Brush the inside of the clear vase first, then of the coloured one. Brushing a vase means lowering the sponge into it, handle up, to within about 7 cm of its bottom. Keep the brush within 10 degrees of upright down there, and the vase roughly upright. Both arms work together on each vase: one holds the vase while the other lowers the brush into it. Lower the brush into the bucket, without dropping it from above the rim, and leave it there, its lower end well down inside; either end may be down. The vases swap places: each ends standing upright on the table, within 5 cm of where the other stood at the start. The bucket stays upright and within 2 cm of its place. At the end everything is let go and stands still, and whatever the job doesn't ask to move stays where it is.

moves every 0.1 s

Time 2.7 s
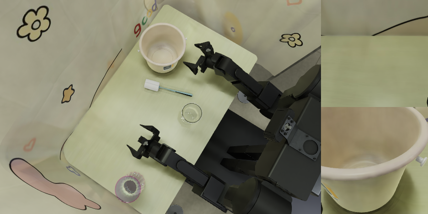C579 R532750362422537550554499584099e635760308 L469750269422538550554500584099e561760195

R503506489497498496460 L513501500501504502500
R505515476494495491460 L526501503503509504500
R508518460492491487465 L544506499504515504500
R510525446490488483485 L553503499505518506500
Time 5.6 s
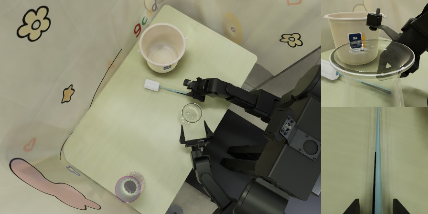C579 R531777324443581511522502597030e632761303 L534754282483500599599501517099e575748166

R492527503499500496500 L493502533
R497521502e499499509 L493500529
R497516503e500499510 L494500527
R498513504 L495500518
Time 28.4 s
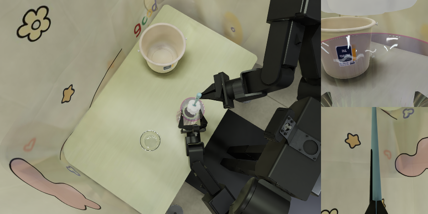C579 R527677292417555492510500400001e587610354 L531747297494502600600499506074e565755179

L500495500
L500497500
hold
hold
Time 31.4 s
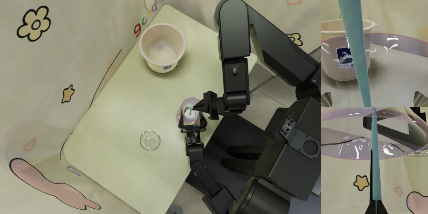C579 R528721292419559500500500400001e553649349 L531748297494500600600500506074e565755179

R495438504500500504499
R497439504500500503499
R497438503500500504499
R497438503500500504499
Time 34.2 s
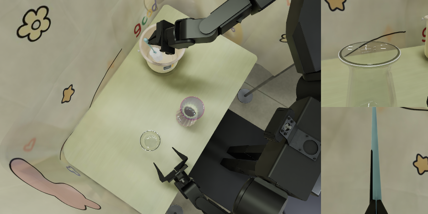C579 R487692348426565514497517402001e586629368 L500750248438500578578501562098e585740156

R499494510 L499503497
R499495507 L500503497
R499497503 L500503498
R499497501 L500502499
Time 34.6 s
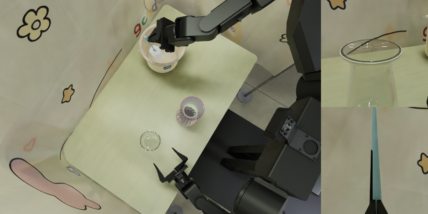C579 R487692350425565515495517402001e587629368 L500750247437500578578501563098e585740156

R500497501
R500498500
R500498500
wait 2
R497513505501499499499 L491505508
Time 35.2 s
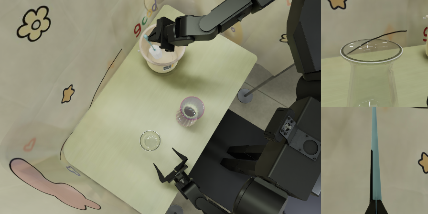C579 R487691350425565515495517402001e586629369 L500751247437500578578500563098e584741157

R495527510502498497499 L482510517
R494543516503499495499 L474509526
R495558516502499492499e483538509 L474506530
R496561511502498492499e483543510 L478504528
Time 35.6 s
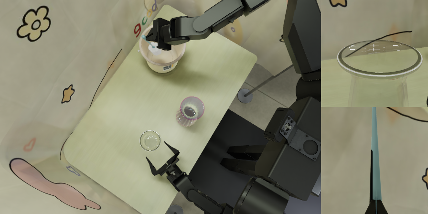C579 R484704356428568516499522402001e583636370 L490754255436500577577500564098e577747164

R495558506499499495499 L480502526
R496552506501499497499 L483501523
R497552505501499497499 L484500522
R499553499501499496499e488540503 L491500514
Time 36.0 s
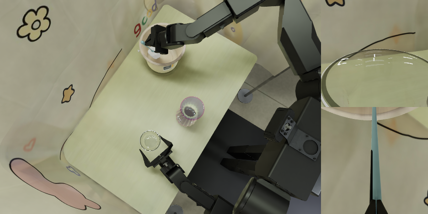C579 R483721359429569516501523403001e579648372 L484754263436500577577499564099e570752171

R501551496501499496499e491542504 L497499507
R501539493497500498499 L500500503499500501460
R500527498 L500500502499501501460
R498520497 L501500503499501500460
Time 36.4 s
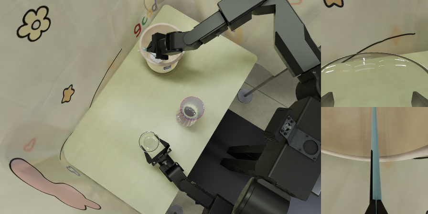C579 R483734360431570516500522403001e577659374 L484754264436499577577500564071e569752172

R498523496 L500501500499500500460
R500523491e496520500 L500500501499500500460
R501516492e498515500 L500500501499500500460
R500507493498500500539 L499489497
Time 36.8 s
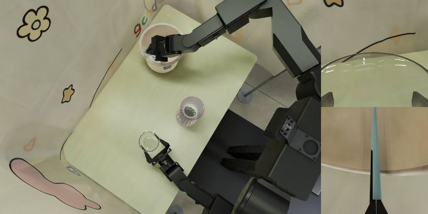C579 R483738359431570516501523403001e576663374 L484754264436500577577500564071e569752172

R500505496499500500539 L497477493500499500490
R500505495500499499529 L492474482501497501490
R500505495500499499508 L488472473502496504490
R508493495 L483476462502494505490
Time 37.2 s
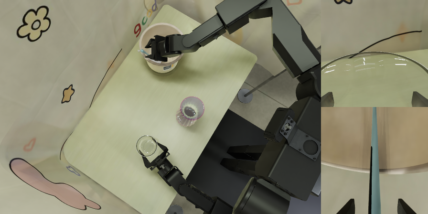C579 R483738359431570516501523403038e576663374 L482752259434504575575498566071e569751170

R516482493e517493509 L481481457502493504490
R522471489e524486512 L478485451501492504490
R521459490498498502500 L476488447500491504490
R519456491 L475491446500490503490
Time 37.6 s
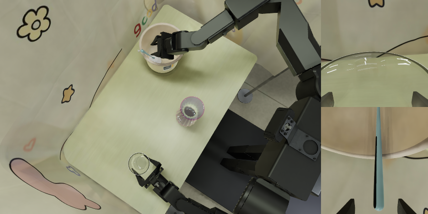C579 R490728358432571517500523403038e584659377 L472750238425504567567499575071e571746161

R518457489 L476491448501491503490
R516466490 L480491456501493503490
R513471491 L481493461500494503490
R508483493 L487499472501495503490
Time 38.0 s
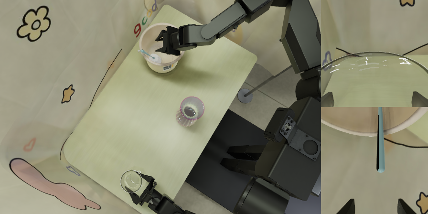C579 R495717357431571516501523403038e590652379 L465751222419503559559499581071e571742156

R504492494 L490506479500496502490
R503498496 L495503489
R503499496 L497495494
R503499496 L498491497501500503490
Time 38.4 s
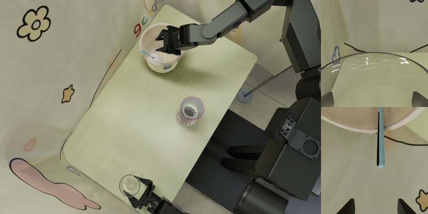C579 R495716356431570516501523403038e590651379 L464754219418504557557499582071e571742156

R503499496 L498491498501500503490
R502499497 L498492498
R501498499 L499494500
R501498500 L500495501
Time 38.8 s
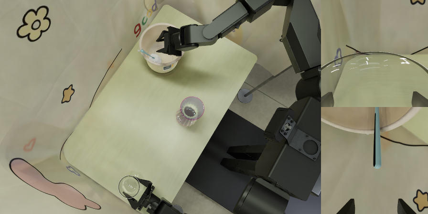C579 R495716355431571515502522403038e591651379 L463753218418502557557499582071e571741155

L500496501
L500496501
L500496501
L501498501
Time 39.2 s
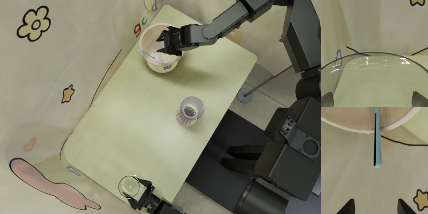C579 R496715355431571515502522403038e591651379 L463752218418502557557500582071e571741155

hold
hold
hold
L500503500
L500506500
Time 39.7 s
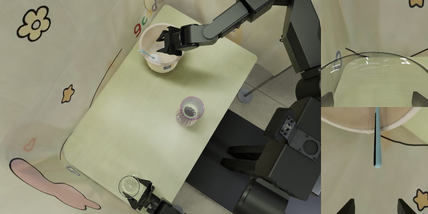C579 R496715355431571515502522403038e591651379 L463751218418500557557500582071e571741155

L500510500
L500514499
L500513500
L500510501
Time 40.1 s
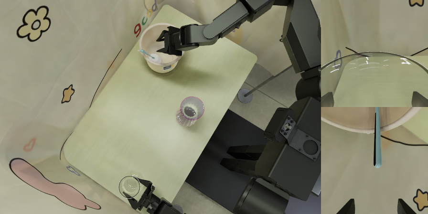C579 R496715355431571515502522403038e591651379 L463753218418500557557500582071e571741155

L500507501500500499530
L500507501500500499530
L499505500500500499527
L499507500500499498508
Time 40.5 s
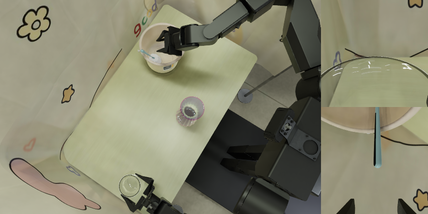C579 R496715355431571515502522403038e591651379 L463753218418499558558500582098e570741155

L500505499
L500503499
L501504499
L511503493
L521503485
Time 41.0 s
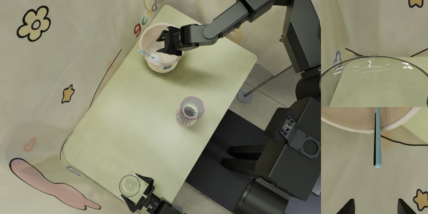C579 R496715355431571515502522403038e591651379 L465754217418500557557500582099e572741155

L531501479
L533495478
L532488480
L531486480
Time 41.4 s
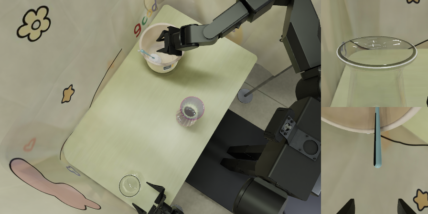C579 R496715355431571515502522403038e591651379 L476753208418501557557500582099e584734149

L527486484
L522486487
L512489494
L505493499
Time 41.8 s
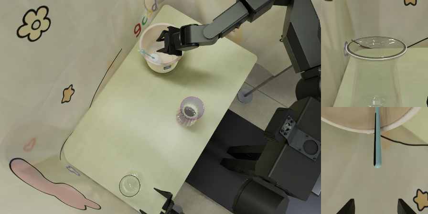C579 R496715355431571515502522403038e591651379 L483750203418502557557501582099e591729147

L502495501
L502495501
L501496501
L501496501
L501497500
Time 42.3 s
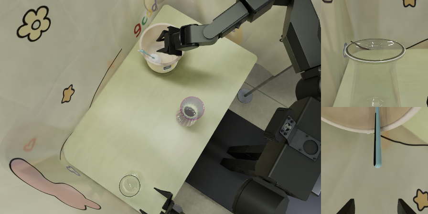C579 R496715355431571515502522403038e591651379 L483750204418501557557500582099e591729147

L501498500
hold
hold
hold
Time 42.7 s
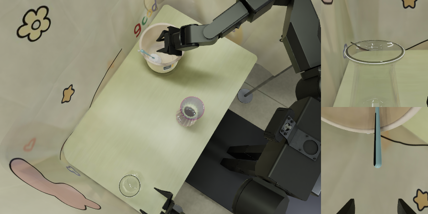C579 R496715355431571515502522403038e591651379 L483749204418501557557500582099e591729147

hold
hold
hold
hold
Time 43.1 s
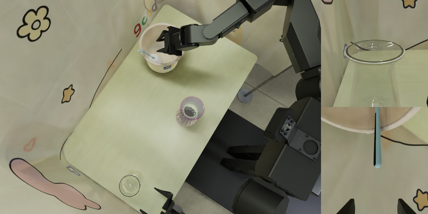C579 R496715355431571515502522403038e591651379 L483749204418501557557500582099e591729147

hold
hold
hold
hold
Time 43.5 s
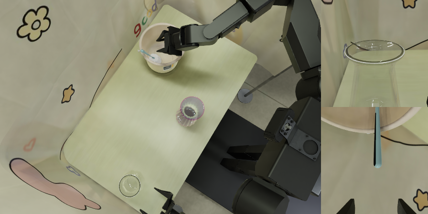C579 R496715355431571515502522403038e591651379 L483749204418501557557500582099e591729147

done
